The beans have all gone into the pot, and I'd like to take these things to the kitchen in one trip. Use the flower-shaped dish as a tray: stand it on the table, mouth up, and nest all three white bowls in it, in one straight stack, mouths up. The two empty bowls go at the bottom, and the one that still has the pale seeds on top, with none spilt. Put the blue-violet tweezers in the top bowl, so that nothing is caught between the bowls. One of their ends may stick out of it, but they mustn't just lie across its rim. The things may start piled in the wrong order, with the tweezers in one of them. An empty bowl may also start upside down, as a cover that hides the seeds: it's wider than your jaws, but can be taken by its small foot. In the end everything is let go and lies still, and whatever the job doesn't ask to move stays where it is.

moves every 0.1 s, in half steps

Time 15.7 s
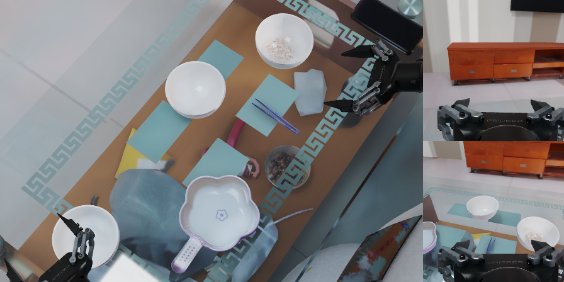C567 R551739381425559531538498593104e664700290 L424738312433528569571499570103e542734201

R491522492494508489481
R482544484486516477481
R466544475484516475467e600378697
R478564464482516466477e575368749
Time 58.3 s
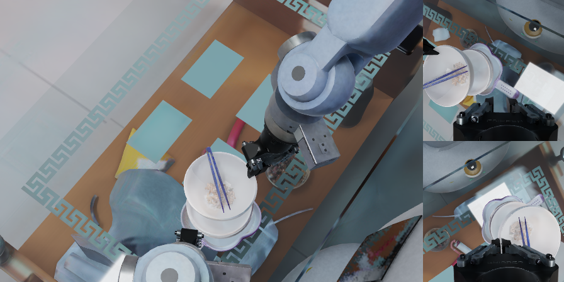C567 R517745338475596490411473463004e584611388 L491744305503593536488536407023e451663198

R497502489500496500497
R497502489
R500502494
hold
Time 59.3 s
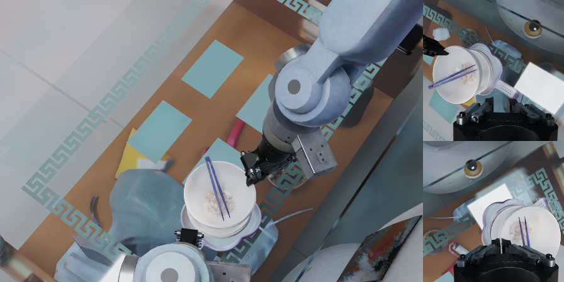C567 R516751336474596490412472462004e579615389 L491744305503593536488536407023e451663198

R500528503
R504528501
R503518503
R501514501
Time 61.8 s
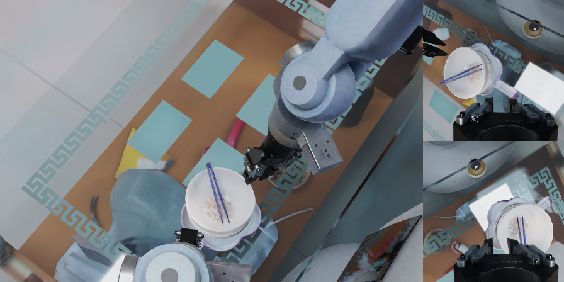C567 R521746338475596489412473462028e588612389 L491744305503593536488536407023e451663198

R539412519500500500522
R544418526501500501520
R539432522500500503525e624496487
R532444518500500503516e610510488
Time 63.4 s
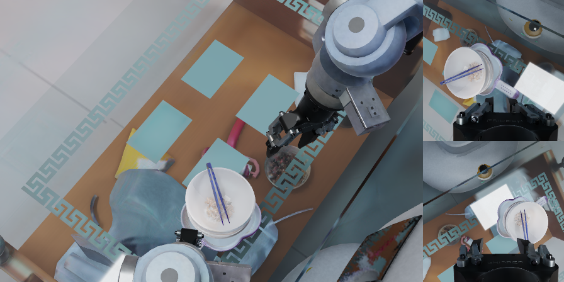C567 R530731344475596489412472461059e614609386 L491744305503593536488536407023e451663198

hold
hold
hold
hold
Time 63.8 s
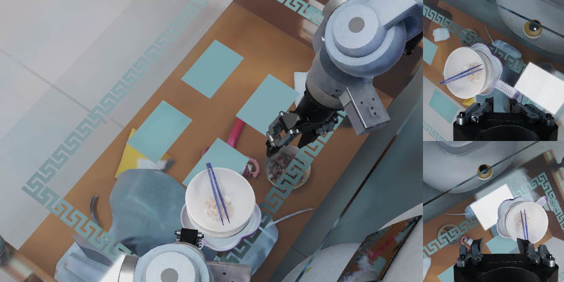C567 R530731344475596489412472461059e614609386 L491744305503593536488536407023e451663198

done
